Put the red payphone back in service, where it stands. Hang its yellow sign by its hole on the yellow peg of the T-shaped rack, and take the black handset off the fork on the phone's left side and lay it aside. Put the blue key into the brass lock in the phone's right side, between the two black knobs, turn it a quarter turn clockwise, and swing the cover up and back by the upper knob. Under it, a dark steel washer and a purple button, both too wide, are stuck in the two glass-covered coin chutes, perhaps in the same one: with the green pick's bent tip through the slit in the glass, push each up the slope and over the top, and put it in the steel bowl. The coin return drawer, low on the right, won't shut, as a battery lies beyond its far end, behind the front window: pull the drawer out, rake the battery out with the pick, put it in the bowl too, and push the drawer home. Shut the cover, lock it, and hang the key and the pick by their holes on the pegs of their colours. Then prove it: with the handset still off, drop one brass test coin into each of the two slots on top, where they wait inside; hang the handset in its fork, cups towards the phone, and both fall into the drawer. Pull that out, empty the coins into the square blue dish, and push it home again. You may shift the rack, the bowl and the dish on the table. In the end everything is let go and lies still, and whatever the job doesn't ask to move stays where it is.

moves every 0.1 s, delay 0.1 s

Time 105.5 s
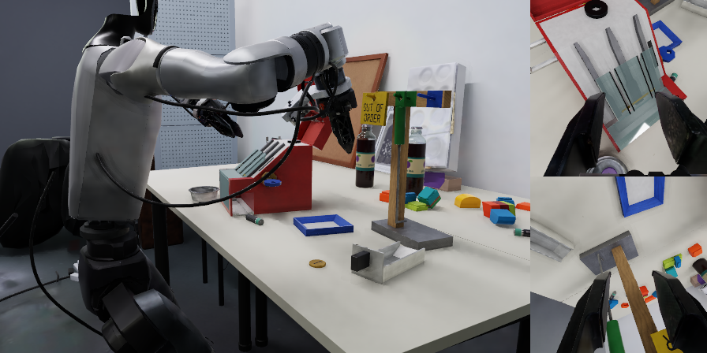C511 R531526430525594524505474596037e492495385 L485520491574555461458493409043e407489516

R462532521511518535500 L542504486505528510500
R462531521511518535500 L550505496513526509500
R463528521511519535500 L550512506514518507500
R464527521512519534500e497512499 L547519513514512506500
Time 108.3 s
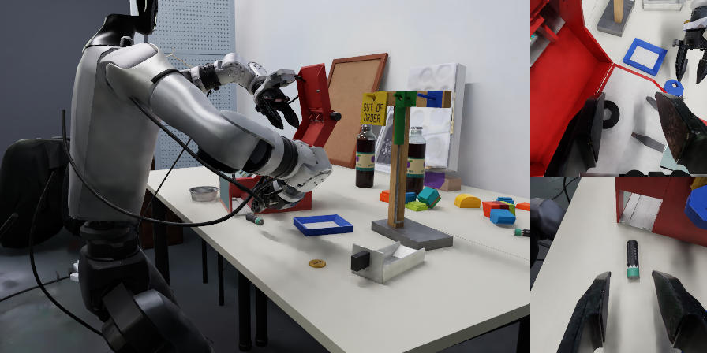C511 R495557449452558566582502557037e485515385 L513519485547565440422498438043e445495514

hold
hold
hold
hold
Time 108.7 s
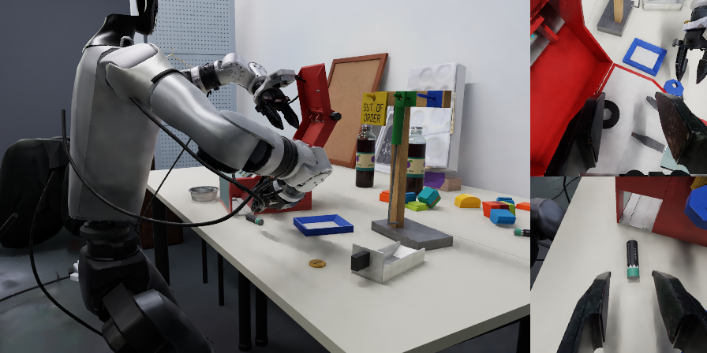C511 R495557449452558566582502557037e485515385 L512519485547565440422498438043e445495514

hold
hold
hold
hold
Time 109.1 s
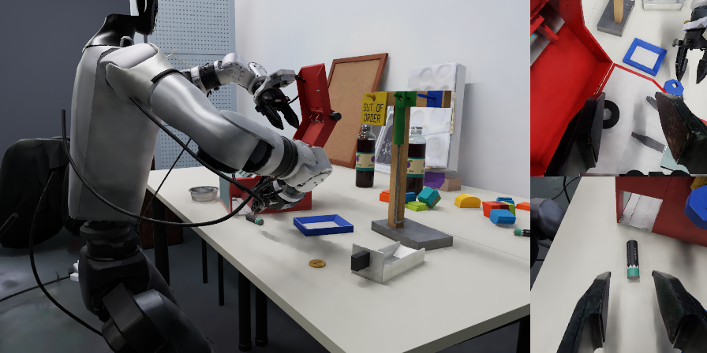C511 R495557449452558566582502557037e485515385 L512519485547565440422498438043e445495514

hold
hold
hold
hold
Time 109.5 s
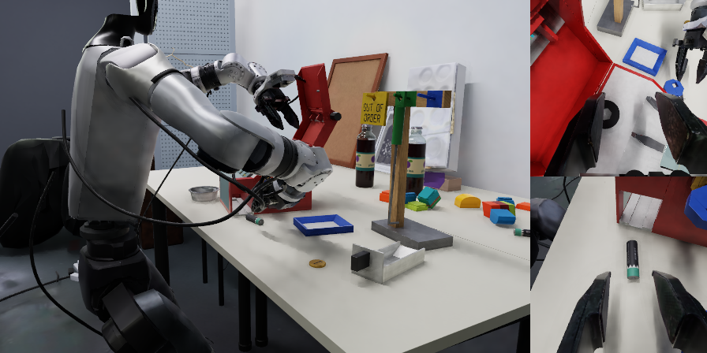C511 R495557449452558566582502557037e485515385 L512519485547565440422498438043e445495514

hold
hold
hold
hold
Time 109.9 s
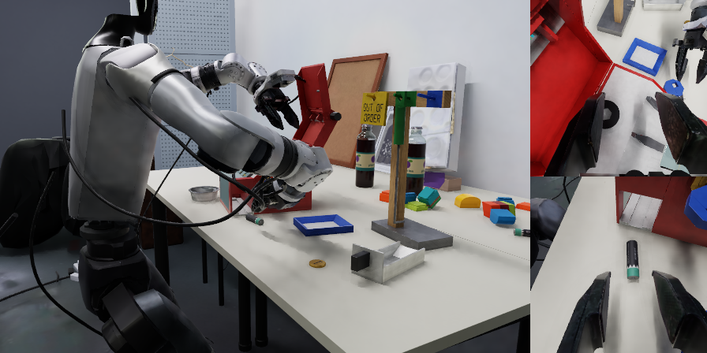C511 R495557449452558566582502557037e485515385 L512519485547565440422498438043e445495514

hold
hold
hold
hold
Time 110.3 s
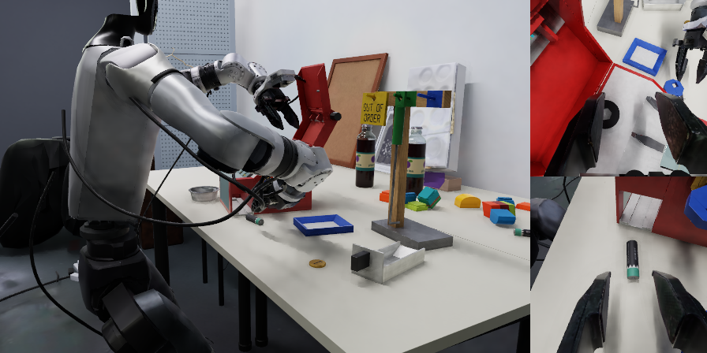C511 R495557449452558566582502557037e485515385 L512519485547565440422498438043e445495514

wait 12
R499511505 L501493508500489501500
R498521511501501500500 L502486517500477501500
R497525510 L502495520500473501500
R497523505 L501508517500475500500
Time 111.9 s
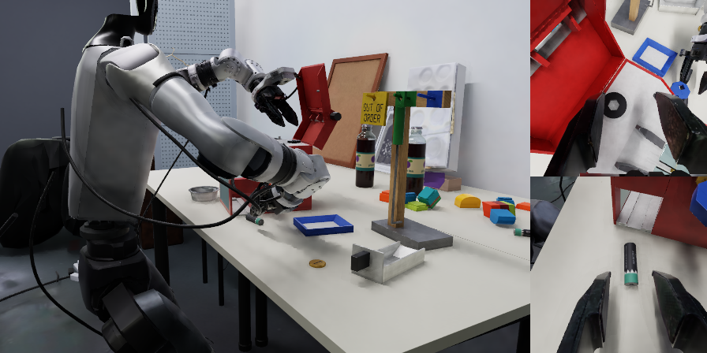C511 R494561453452556567582502557037e485517388 L513517489555566449433498426043e443494514

R497515500 L500510510500485500500
R498509498 L500502503500494499500
R499504497 L501497499
R498503498
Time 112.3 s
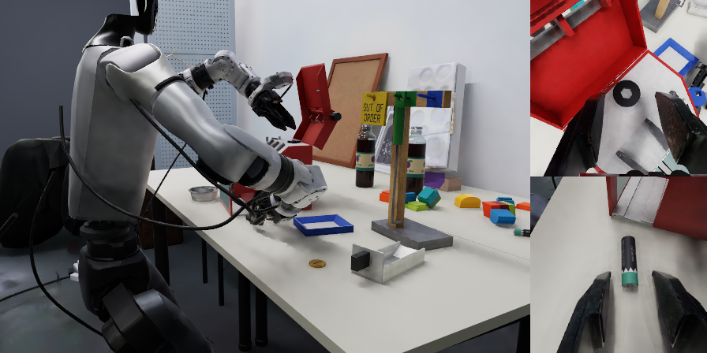C511 R494565454453556568583502556037e485520390 L513520492563566459447498415043e442497515

R498503498
R498503498
R498502499
R498501499
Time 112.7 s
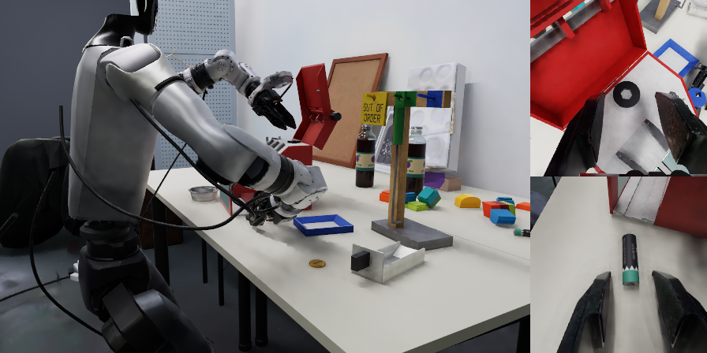C511 R493565453453557567582502557037e485520390 L513519492563566459447498415043e442497515

hold
hold
hold
hold
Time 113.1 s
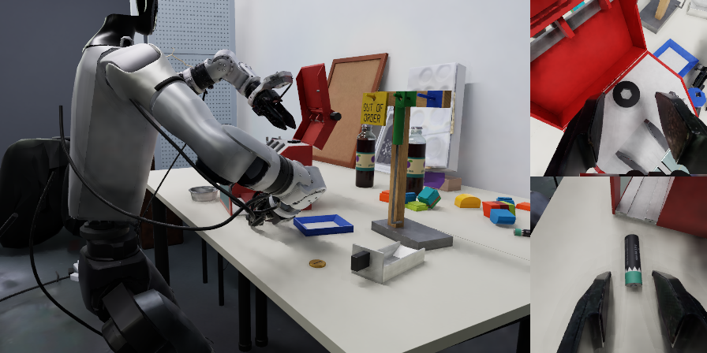C511 R493565453452557567582502557037e485520390 L513520492563566459447498415043e442497515

L503506499
L504510498
L506511499
L505510501
L504508501
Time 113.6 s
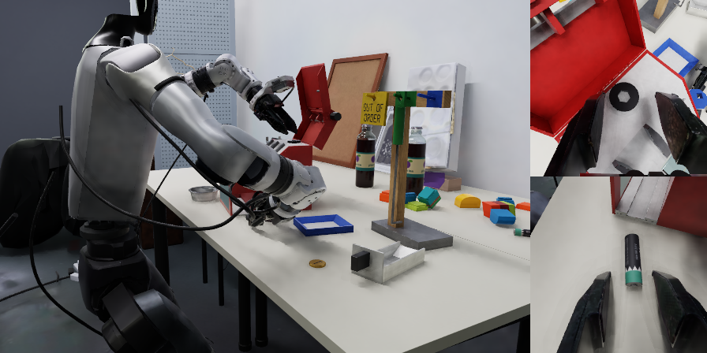C511 R493565453452557567582502557037e485520390 L514522491563566458446497416043e442499515

L503507501
L503507501
L503509501
L503509501
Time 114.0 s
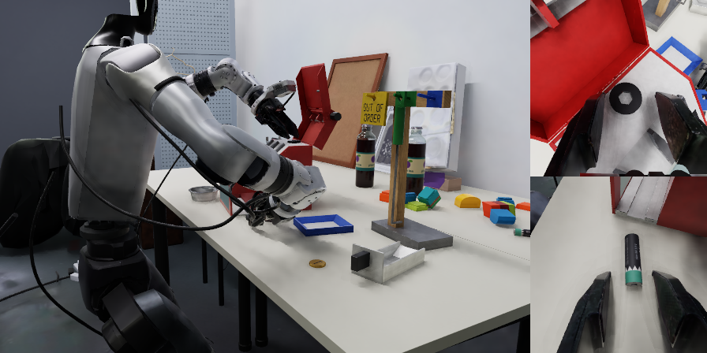C511 R493565453452557567582502557037e485520390 L515525491563566458446497416043e442500514

L503506501
L502502501
hold
hold
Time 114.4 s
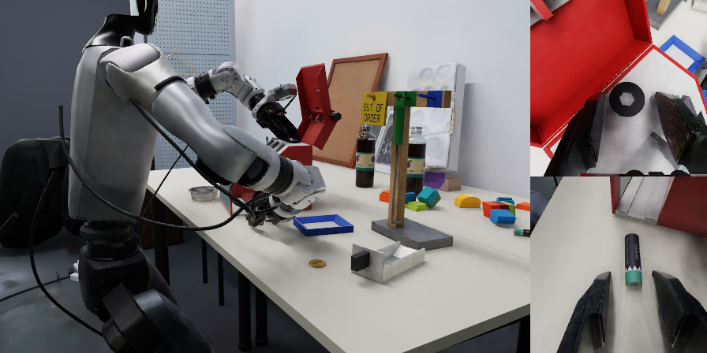C511 R493565453452557567582502557037e485520390 L516527491563566458447497415043e443501514

hold
L501500501500500500482
L501500501500500500482
L500500500500500500490
L500500500500500500495
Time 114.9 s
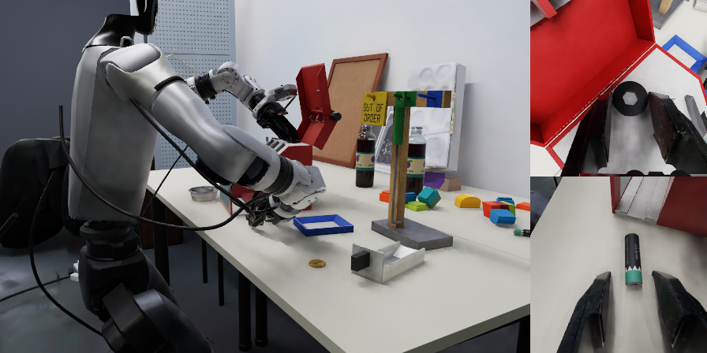C511 R493565453452557567582502557037e485520390 L516527491563566459447498415030e443501514

L500500500500500500495
L500500499500500500495
L500500500500500500505
hold
L490484500499499501500
L480468502498498501500
L458469500493495501500
L443482498490492502500
